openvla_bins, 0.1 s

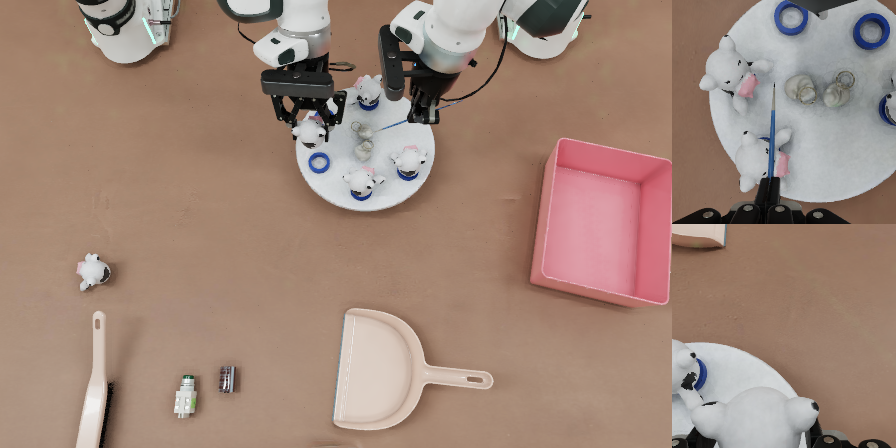R -49 -175 971, 1 73 68, -99 -9 11, 60. L 146 -200 911, -11 36 93, -9 -93 35, 3. Camera 1047, -2 -34 -94

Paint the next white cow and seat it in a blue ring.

128 131 136 128 128 128 59 128 128 128 127 128 128 0
